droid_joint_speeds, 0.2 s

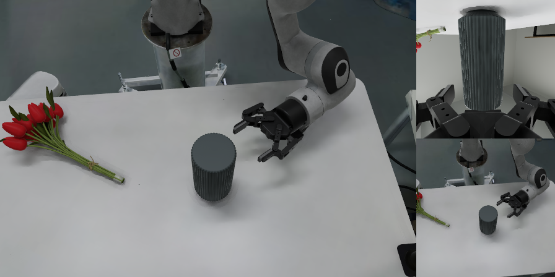R joints 26 46 20 -111 -90 73 -69, 543 168 122, 54 -84 2, 84 54 0, 85. Camera 921 53 873, -47 3 -88, 6 100 0

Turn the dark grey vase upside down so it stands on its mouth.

[0.00, 0.00, 0.00, 0.01, 0.01, 0.00, 0.00, 0.00]
